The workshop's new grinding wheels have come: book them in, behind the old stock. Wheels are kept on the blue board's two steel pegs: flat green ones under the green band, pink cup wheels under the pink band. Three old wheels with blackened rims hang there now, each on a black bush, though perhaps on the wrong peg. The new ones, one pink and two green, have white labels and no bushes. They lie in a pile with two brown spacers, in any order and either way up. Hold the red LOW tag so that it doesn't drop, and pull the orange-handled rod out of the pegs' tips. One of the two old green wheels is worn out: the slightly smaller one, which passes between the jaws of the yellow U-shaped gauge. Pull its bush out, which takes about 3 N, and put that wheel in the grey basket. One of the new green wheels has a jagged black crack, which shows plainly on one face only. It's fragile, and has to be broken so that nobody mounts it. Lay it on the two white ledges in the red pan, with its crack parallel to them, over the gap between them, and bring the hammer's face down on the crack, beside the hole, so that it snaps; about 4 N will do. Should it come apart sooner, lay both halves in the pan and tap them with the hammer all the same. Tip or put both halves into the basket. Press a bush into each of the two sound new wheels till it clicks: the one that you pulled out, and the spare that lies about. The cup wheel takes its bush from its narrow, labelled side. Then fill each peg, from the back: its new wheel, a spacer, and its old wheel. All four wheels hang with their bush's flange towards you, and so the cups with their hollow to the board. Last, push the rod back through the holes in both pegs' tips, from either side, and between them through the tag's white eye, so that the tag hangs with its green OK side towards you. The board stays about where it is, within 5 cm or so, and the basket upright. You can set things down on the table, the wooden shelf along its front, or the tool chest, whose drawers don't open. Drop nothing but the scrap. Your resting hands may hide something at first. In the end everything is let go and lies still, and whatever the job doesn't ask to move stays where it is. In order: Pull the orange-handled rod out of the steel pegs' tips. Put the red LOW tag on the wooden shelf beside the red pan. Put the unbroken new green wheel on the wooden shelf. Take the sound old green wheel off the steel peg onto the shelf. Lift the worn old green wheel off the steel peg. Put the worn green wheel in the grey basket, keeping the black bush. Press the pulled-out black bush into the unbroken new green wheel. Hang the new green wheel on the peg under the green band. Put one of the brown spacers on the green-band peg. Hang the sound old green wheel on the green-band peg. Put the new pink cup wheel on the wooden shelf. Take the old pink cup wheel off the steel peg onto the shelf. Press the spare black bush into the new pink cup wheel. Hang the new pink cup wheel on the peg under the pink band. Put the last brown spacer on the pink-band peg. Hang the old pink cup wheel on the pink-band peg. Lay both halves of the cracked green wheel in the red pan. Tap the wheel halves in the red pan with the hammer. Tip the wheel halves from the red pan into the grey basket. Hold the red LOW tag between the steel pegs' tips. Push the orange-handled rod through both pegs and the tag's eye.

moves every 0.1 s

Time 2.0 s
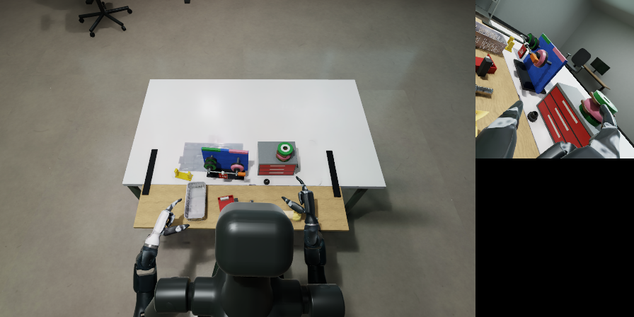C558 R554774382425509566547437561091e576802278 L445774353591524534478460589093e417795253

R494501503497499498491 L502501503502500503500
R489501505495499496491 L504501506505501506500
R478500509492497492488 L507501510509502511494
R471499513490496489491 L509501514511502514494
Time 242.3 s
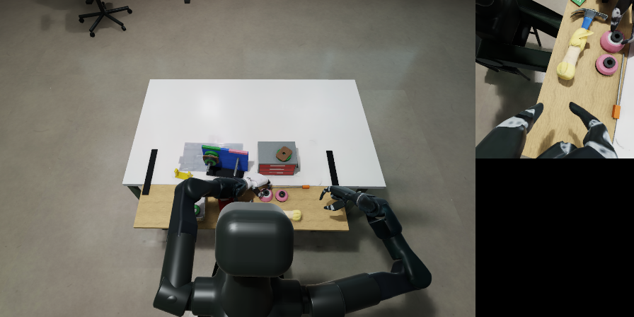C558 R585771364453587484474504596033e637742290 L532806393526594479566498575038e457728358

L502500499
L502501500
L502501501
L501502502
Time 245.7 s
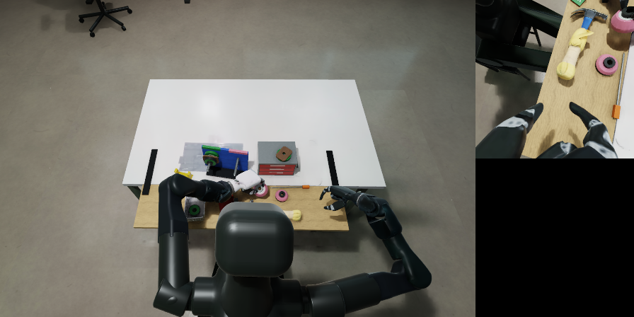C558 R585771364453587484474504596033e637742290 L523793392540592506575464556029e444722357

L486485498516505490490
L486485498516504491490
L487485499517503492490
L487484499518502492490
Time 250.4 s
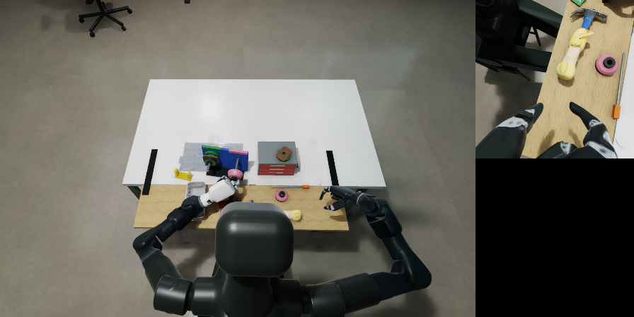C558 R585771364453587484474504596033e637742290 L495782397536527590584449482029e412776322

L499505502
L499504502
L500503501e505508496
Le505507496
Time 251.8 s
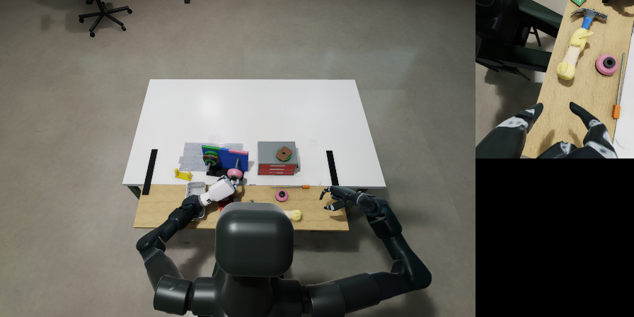C558 R585771364453587484474504596033e637742290 L494785400536527589584449482029e415778321

L501498507e508504502
L501498504
L501499502
hold
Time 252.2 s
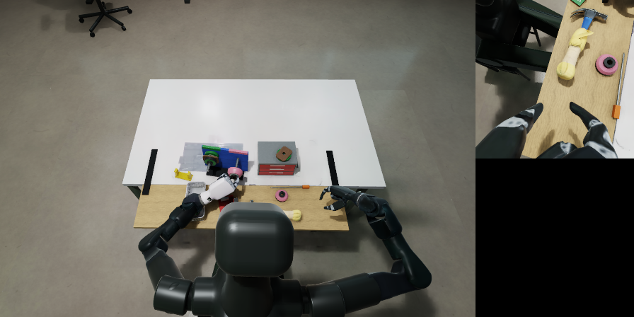C558 R585771364453587484474504596033e637742290 L494785402535527590584449482029e417779322

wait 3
L501499505
L502499511
L503499520
L503498525
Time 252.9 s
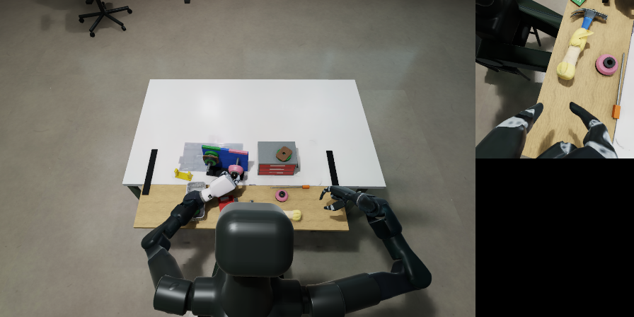C558 R585771364453587484474504596033e637742290 L495785406536526590584449481029e420779325

L503498519
L502499516
L502499515
L502499515
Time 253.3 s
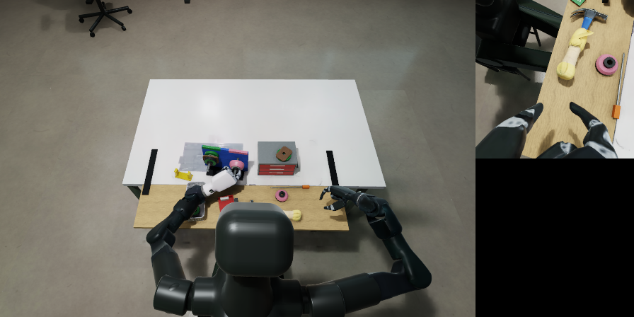C558 R585771364453587484474504596033e637742290 L496785412536526590584450481029e424777329

L502499513
L501499510499500499490
L501499509
L501499509
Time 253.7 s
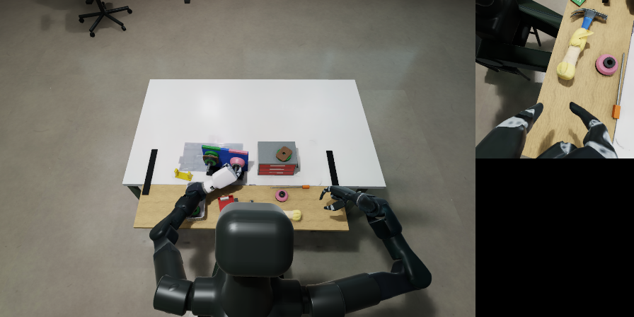C558 R585771364453587484474504596033e637742290 L497785415536526590584449481029e427775332

L501499510
L501499509
L500499506500500500520
L500499503500500500520
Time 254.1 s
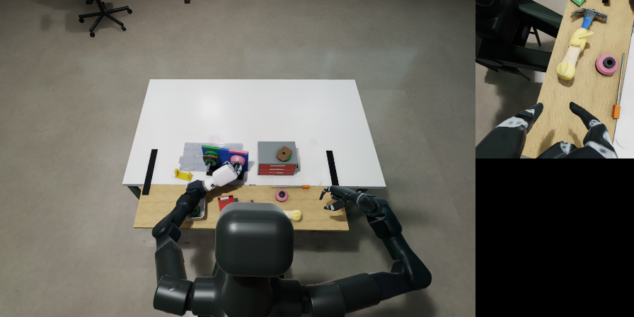C558 R585771364453587484474504596033e637742290 L497785418536526590584449481032e429774334

L500499501499500500515
hold
hold
hold
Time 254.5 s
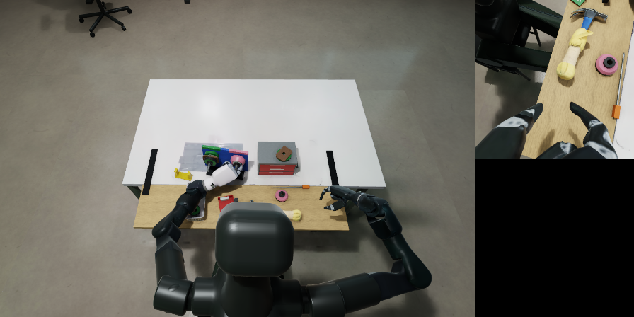C558 R585771364453587484474504596033e637742290 L497785418536527589584449481036e429774334

hold
hold
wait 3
R495500509500503501510 L499500497
R490501518500507501510 L499500493
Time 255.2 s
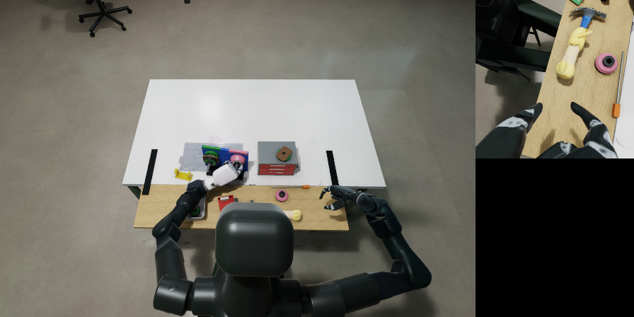C558 R586771366453587485477504597037e637741292 L498784418536527589584449482036e429774334

R484499528501511502514 L498501485
R478499533501511503511 L498501478
R475498533502510503507 L497503476
R485493535503511499512e495425534 L493505473
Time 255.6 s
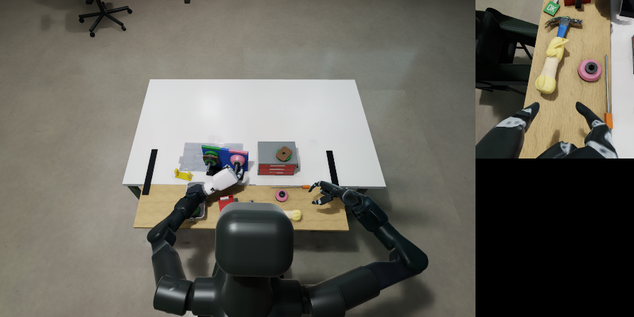C558 R576777375445583489491508599048e635734301 L498783410537526589583448481036e424777329

R490482543506514497511 L492505470
R486479546506514498507 L492504469499499500500
R480479547506513499512 L490504473496498499500
R475480547506512500511 L488503476494498498500
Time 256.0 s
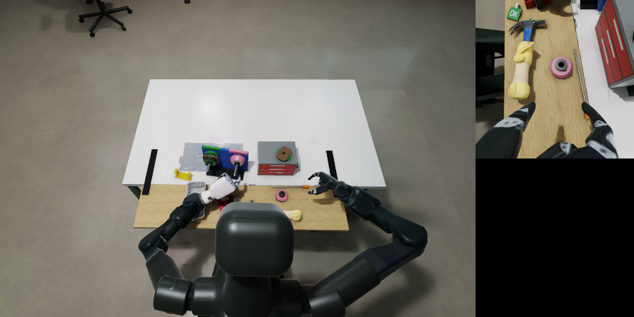C558 R575776389445583503514506599060e629717313 L495783400536529589583447484036e416779321

R472482542505510501506 L487502478494498498500
R471488538503509501511 L484501483492497497500
R472492537503509501512 L483501487489496496500
R472495535502509501508 L482500489489496497500
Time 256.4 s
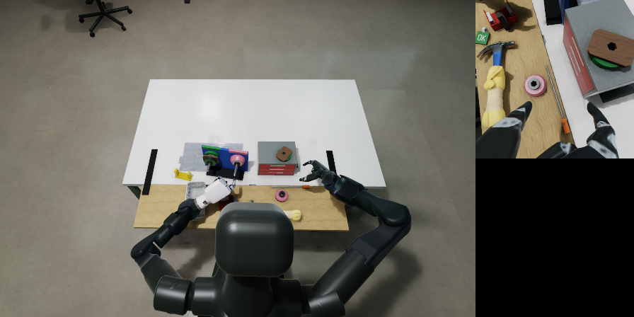C558 R568774404444582515531504595070e619711326 L489783395533539586581441495036e410780315

R472496534501510501512e462491531 L482499489489496497500
R472498534501510501511 L482499490489495497500
R471497534502509501506 L482499490489495497500
R471499533502510501510 L483499490489496496500
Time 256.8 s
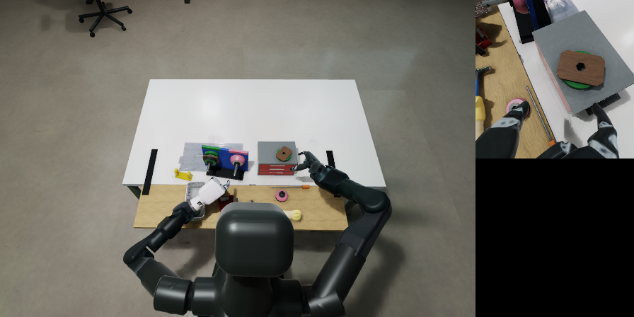C558 R562773418446580525547504588080e606710337 L483781392531551580578438510036e404778310

R473502533501511501510 L482499490489496496500
R473501531500510501506 L482499490489496497500
R474500528500508501500 L479498489486495496500
R476499525501507500500 L476497488484494495500
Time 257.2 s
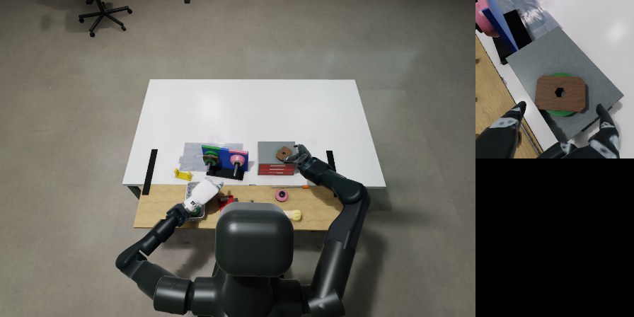C558 R556774430448579533560506580085e592711345 L476780388530564571572437527036e399776306

R483500515501504500500 L474497487484493496500
R488500505 L474497486484493496500
R494500500e488490502 L474496487484493495500
Re489487502 L473496488484493495500
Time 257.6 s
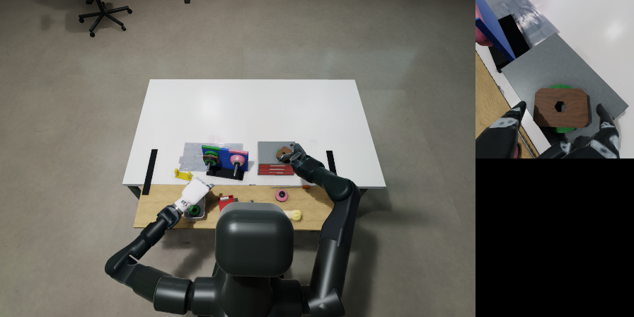C558 R553776432450579534562506578085e585710347 L467779383529578555565441548036e392771301

R498496502 L473496488484493495500
R496495502 L473496488484493495500
R497499500 L473496488484493496500
R500502499e488488501 L473496489484493496500
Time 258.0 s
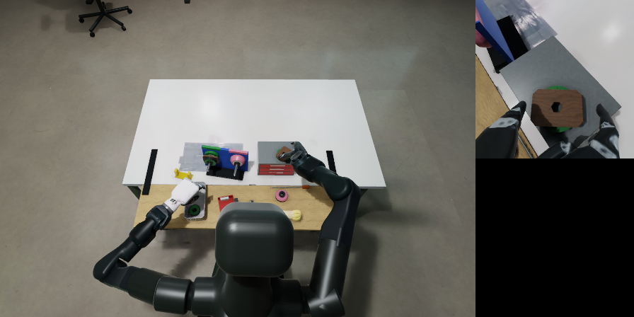C558 R553774433449579535562505578085e584708347 L458777379532587537556451567036e386764297

Re486486501 L472496489484493496500
R498496501 L472496489484493496500e489485487
R497495501 L472496489484492496500e490485488
L473496490484492495500
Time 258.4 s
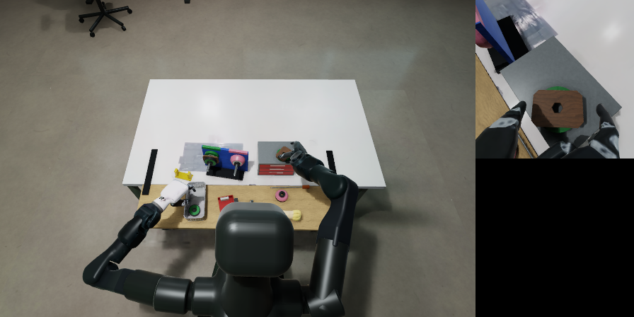C558 R553773433450579535562504579085e581705348 L449775374536591518546466582036e381757293

R504503500e489492501 L472496489484492495500
R502502500e489492501 L471496490484492496500
R498498501 L471498491484492496500
R497497501 L475498492486493497500
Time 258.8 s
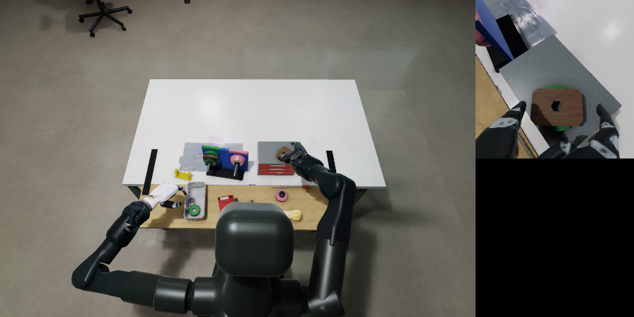C558 R553774433450579535562505578085e579704348 L440773369542591500537483591036e377750290

L480499494489495498500
R503501500 L483499495491496498500
R502501500 L485499496493496498500
L487500497494496499500
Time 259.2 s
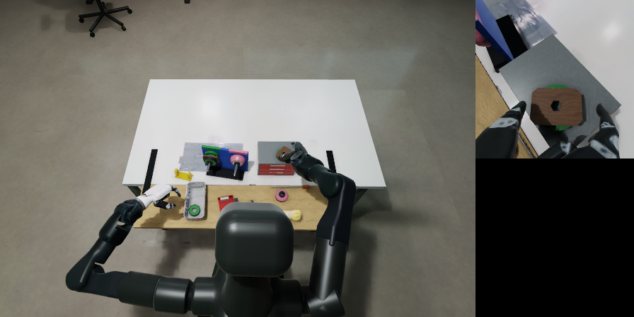C558 R553774433450579535562505578085e579703348 L435772367545589491533493594036e375745289

L489501497494497499500
L490501497494497499500
L490500498495497499500
L489499498495497499500
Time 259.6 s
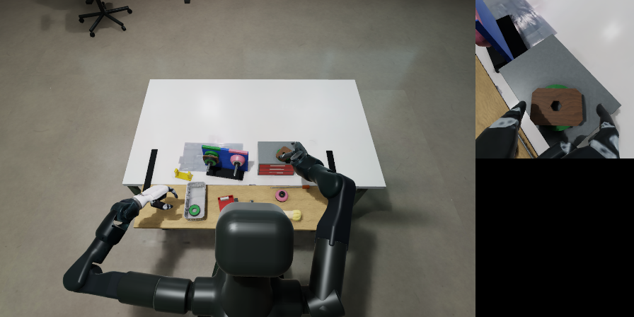C558 R553774433450579535562505578085e579703348 L432772366547587486531499595036e375743288

L491500498496497499500
L494501499498498500500
L496502500
L497502500
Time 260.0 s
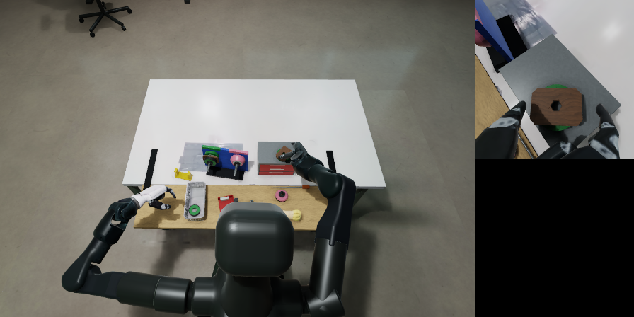C558 R553774433450579535562505578086e579703348 L431772366548586484529501596036e374742288

L497501500
L498501500
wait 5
R500503500
R500505500
R500509500500500499496
R500511500
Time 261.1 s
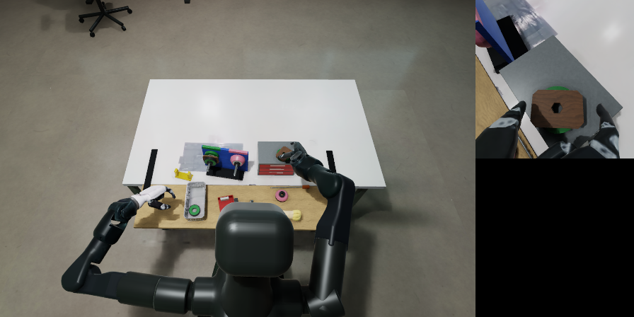C558 R552775433449579535562505579086e578704348 L430772366548586484528502596036e374742288

R501512500
R501512500
R502511500
R501510499
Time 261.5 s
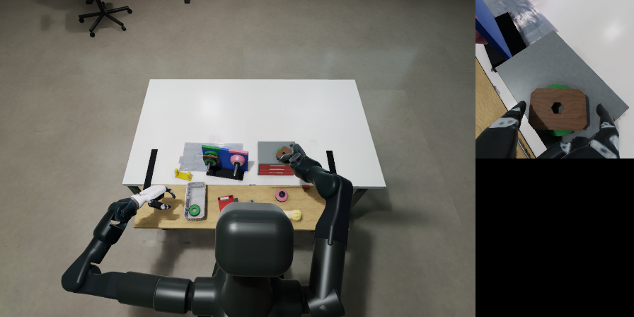C558 R552778433449579534562505579086e578707349 L430772366548586484528502596037e374742288

R502508499
R502506500
R502506501
R502504501501499499489
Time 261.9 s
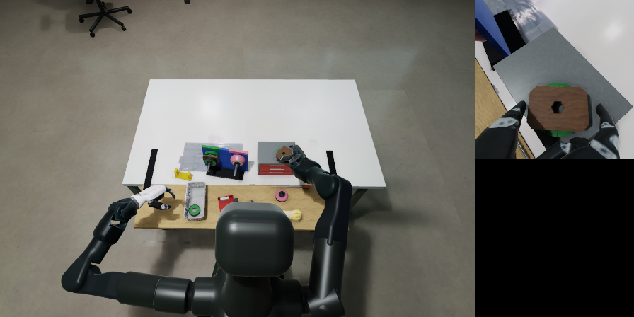C558 R552780433449579534561505579083e578708349 L430772366548586484528502596037e374742288

R502503500501499499489
R502502500
R502502500
R502502500
R502501500
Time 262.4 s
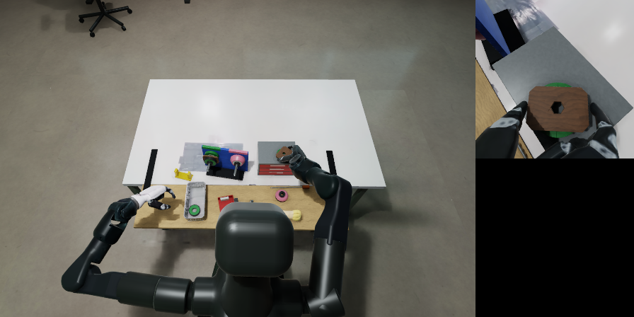C558 R552780433449579534561504579077e578708349 L430772366548586484528502596037e374742288

R501501500500500500460
R501500500500500500460
R501500500500500500460
R500501500500500500460
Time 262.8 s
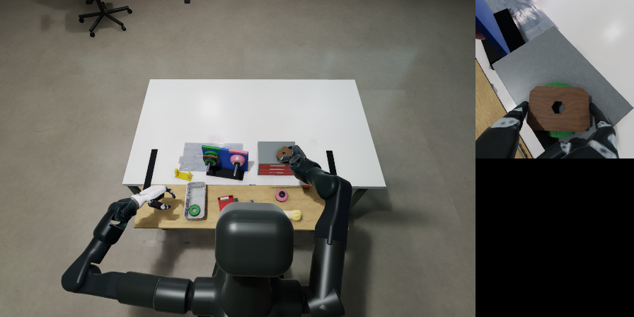C558 R552780433449579534561504579074e578708349 L430772366548586484528502596037e374742288

R500501500500500500460
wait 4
R500495500
R500490500
R498477500501499499490
R496468499502498498490
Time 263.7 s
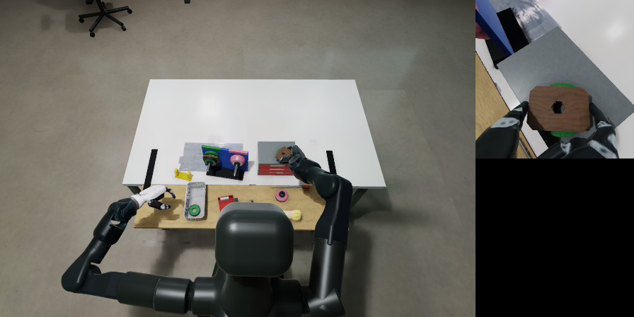C558 R551779432449580533559505580074e578706349 L430772366548586484528502596037e374742288

R493460500506494494490
R490457500509491491490
R486458498510489490490
R484459496511488490490
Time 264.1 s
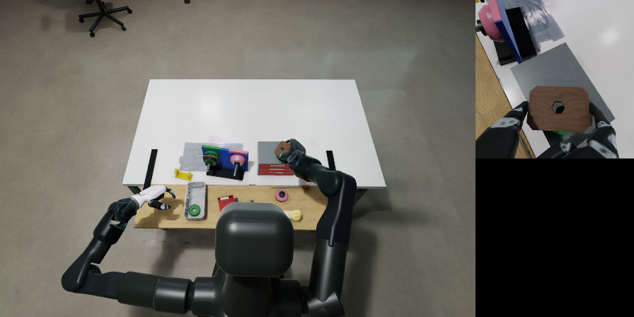C558 R548768431455583534551492586074e577697347 L430772366548586484528502596037e374742288

R484460496511487489490
R484460496511487489490
R483460496511487489490
R483460495511487489490e501478490
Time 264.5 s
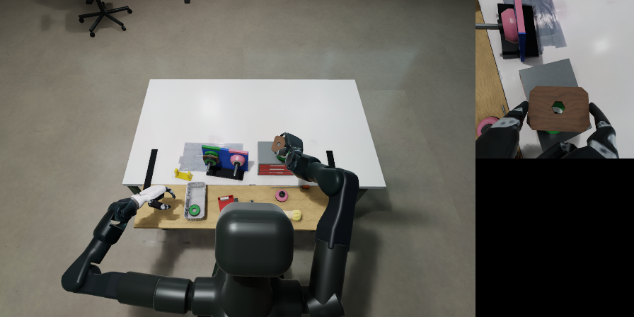C558 R542755428464585538528471592074e575688344 L430772366548586484528502596037e374742288

R485464495511488488490e503481491
R489468496510489489490
R495481496509488488490
R498490496508488487490
